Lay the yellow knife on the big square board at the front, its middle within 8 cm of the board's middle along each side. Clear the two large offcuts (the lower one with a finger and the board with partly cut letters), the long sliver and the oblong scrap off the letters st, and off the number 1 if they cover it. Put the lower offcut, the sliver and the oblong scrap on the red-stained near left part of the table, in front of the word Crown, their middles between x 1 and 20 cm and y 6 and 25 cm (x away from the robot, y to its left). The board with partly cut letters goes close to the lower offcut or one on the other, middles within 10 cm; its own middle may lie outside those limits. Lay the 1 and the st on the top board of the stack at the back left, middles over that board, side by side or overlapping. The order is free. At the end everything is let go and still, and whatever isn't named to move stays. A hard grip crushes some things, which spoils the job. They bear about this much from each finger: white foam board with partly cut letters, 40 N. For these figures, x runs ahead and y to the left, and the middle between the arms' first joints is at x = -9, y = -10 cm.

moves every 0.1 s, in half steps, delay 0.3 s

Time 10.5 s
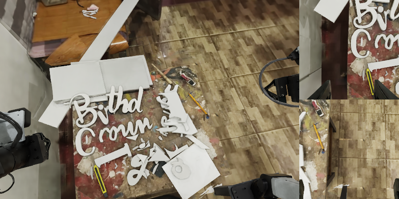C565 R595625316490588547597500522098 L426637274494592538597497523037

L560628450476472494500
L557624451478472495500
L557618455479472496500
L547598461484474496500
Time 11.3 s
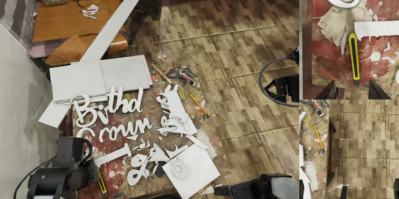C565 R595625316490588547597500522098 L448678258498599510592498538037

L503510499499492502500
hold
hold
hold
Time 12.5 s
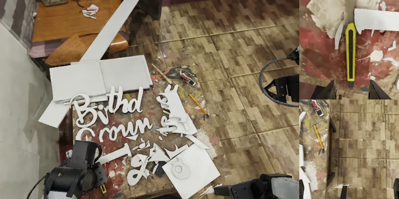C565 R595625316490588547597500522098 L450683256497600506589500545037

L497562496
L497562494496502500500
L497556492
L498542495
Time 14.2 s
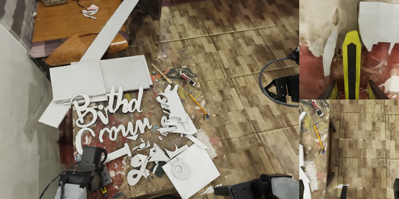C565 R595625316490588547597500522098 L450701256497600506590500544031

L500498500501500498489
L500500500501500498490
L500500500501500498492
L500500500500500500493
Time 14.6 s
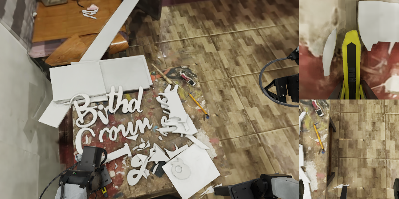C565 R595625316490588547597500522098 L450702256497600506590500544015

L500500500500500500495
L500500500500498500504
L501490503
L501482503
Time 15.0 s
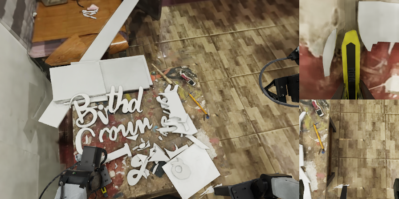C565 R595625315490588547597500522098 L450702256497600506590500543014

L502462505
L501442512
L505414525510498498500
L508394531514496498500
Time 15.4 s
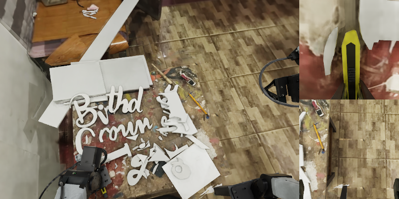C565 R595625315490588547597500522098 L450701254497600503590502543014

L539402534514496498500
L568418538513494498500
L611448538510492498500
L635470539507486499500
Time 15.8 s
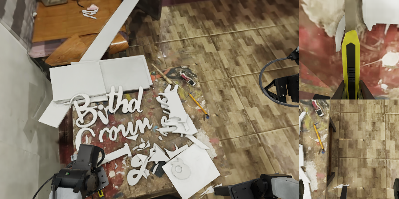C565 R595625315490588547597500522098 L451689254497600503590502543014

L651484536504480500500
L654486537505476498500
L659484542508476497500
L661484541508476497500
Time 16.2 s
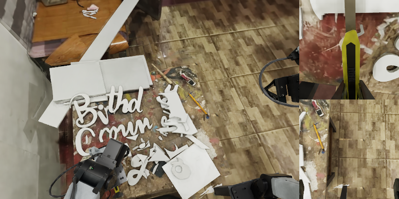C565 R595625315490588547597500522098 L471684257496600503592502538014

L662486539508478497500
L661488537508480497500
L662488535508482497500
L661490532507482499500
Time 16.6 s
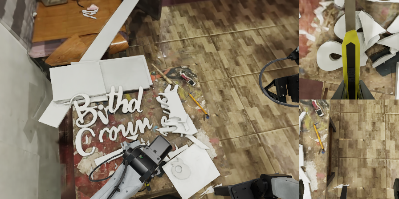C565 R595625315490588547597500522098 L498684263497600503590502543014

L659492528507484499500
L657492528505486498500
L635504523505488498500
L616516520506490497500
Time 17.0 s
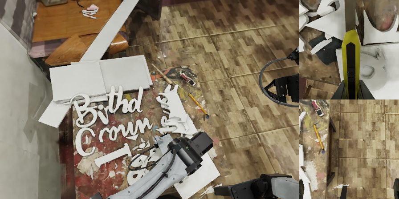C565 R595625315490588547597500522098 L524685268496600504588502547014

L575536512505490498500
L548552507505492498500
L526552502504494500500
L514550498
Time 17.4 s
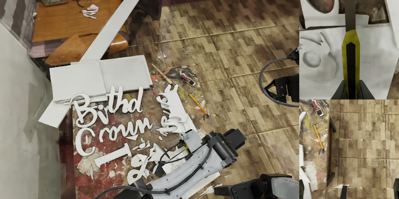C565 R595625315490588547597500522098 L542688271496600504587501550014

L503546490502496505500
L499544488499498506500
L499530488499498506500
L501522489499498506500
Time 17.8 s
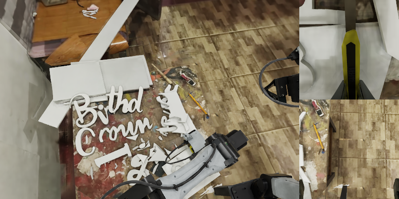C565 R595625315490588547597500522098 L545694272499600506586498552014

L501516489
L503516490
L503514490
L503514490
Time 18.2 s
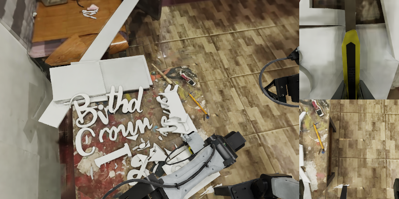C565 R595625315490588547597500522098 L545697272498600506585498552014

L504510493
L505502498
L504496502
L503496504
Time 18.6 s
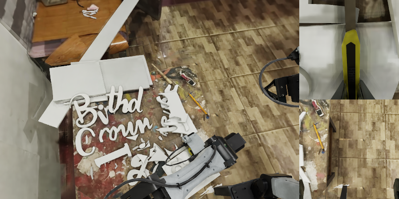C565 R595625315490588547597500522098 L545699271497600505585500552014

L503494504
L504494502
L504496502
L504496502
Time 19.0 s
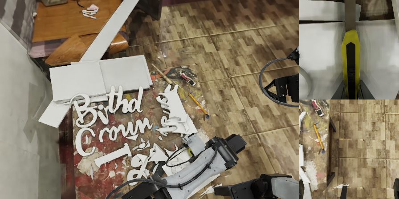C565 R595625315490588547597500522098 L545699271496600506585500553014

hold
hold
hold
hold
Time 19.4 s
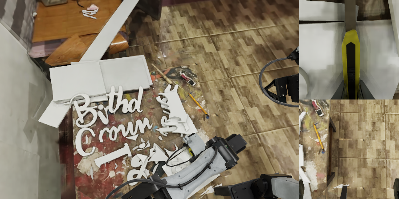C565 R595625315490588547597500522098 L546698271497600506585500553014

L500500500500502500514
L500498500500502500511
L502488501500500500506
L502480501
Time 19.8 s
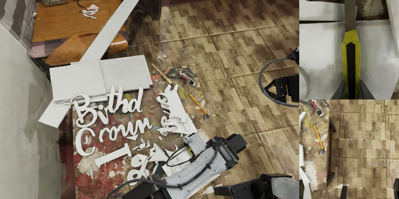C565 R595625315490588547597500522098 L546698271497600506585500553016

L505462503503506499500
L504450502505512498500
L496438503511528497500
L487426502515542492500
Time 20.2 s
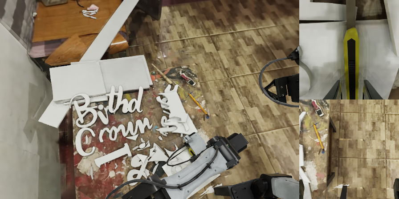C565 R595625315490588547597500522098 L546696271496600506585500553025

L440422503521558490500
L396426505524570488500
L352448507528580494500
L327470516529586497500
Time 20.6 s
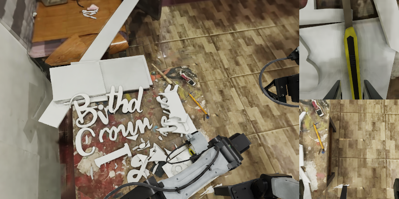C565 R595625315490588547597500522098 L544690271499599511592497539025

L315488514530592502500
L317496506529596504500
L326496497529602501500
L335498493528606499500
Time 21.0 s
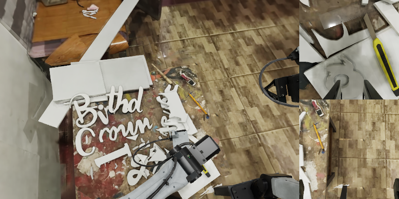C565 R595625315490588547597500522098 L519684274513596525599486502025

L344500489529610497500
L353502484530614495500
L367502483531616493500
L375502480532618490500
